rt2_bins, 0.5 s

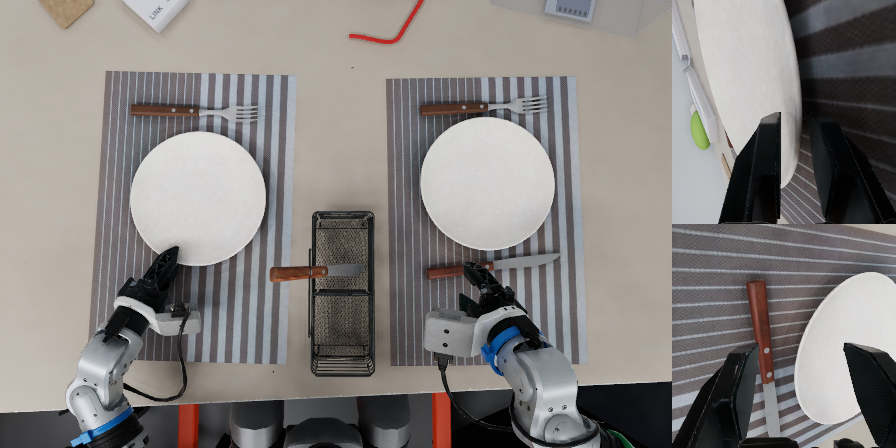R 273 -163 90, 50 22 -84, 85 7 52, 49. L 292 254 18, 80 -30 -52, -50 15 -85, 15. Camera 302 17 713, 7 0 -100, 4 -100 1

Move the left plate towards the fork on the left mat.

0 128 128 128 128 128 128 101 116 132 137 128 125 127 170
